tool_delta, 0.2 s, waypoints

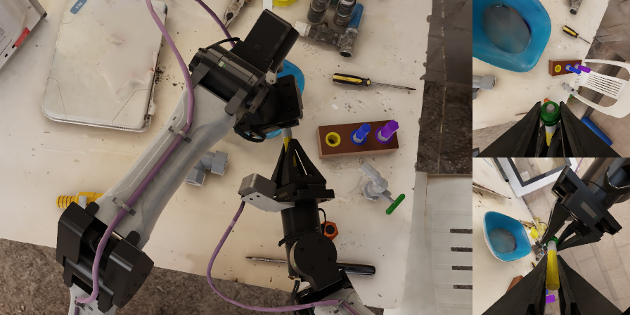R 86 802 210, -10 0 99, 46 -89 5, 13. L 77 801 259, 43 90 4, 89 -43 13, 25. Camera 990, 0 97 24, 100 0 0

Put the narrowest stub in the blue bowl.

R497499480501499536487 L498499502500499500489
